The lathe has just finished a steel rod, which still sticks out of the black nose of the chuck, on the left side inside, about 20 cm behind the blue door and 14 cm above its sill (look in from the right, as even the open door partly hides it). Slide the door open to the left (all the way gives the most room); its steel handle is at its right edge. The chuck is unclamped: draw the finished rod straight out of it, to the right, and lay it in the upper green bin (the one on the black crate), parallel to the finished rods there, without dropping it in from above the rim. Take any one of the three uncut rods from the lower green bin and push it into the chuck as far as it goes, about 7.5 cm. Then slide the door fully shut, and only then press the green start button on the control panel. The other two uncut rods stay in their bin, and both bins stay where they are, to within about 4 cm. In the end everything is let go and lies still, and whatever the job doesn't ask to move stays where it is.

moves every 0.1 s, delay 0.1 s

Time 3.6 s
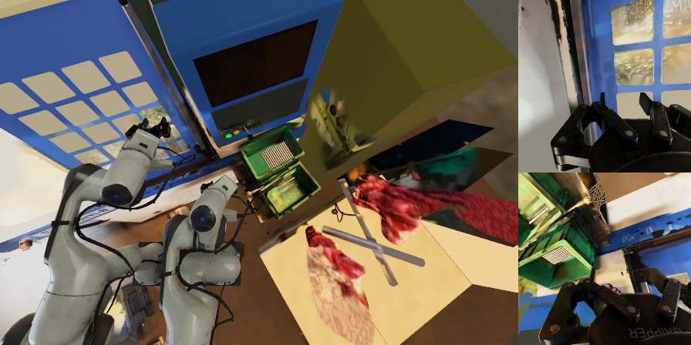C573 R459704299497587549400498498088e448664149 L405654348492543590400498492062e373646183

L531470538506500499500
L525475532505500499500
L525476535505500499500
L523477536505500499500
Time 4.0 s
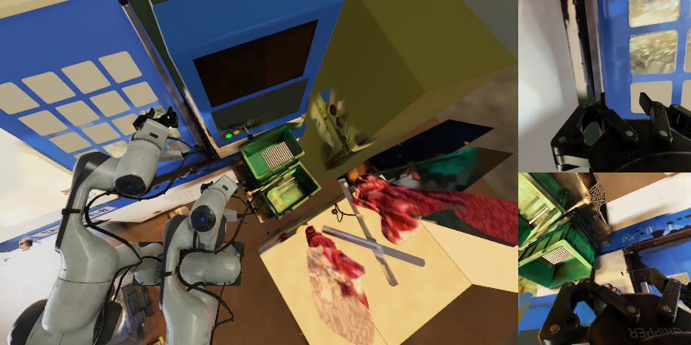C573 R459704299497587549400498498088e448664149 L412649355491539592400498491062e377646190

L521478534505500499500
L516483535504501499500
L511487533503501499500
L508490530
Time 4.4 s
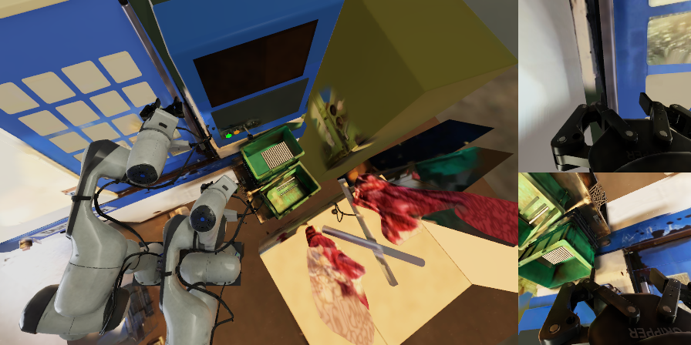C573 R459704299497587549400498498088e448664149 L417647365490536593401498490062e381646199

L506491523
L504491519
L503492516
L503493515
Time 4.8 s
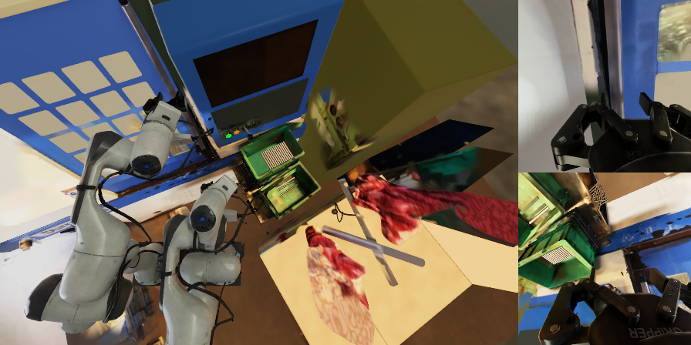C573 R459704299497587549400498498088e448664149 L417647370490536593401498490062e382646205

L503494515
L502494515
L502494514
L502493514
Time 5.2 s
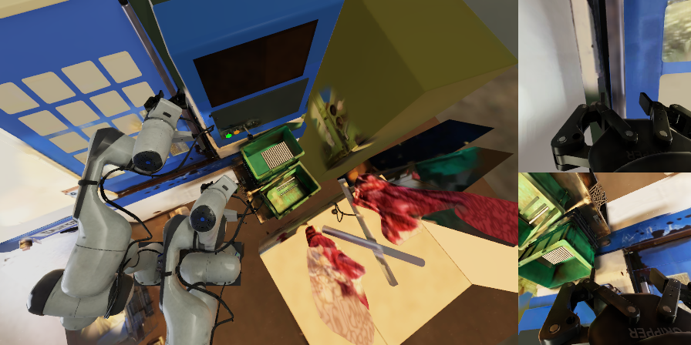C573 R459704299497587549400498498088e448664149 L417648373490536593401498490062e382646207

L502492511
L502491508
L502491506
L503491505
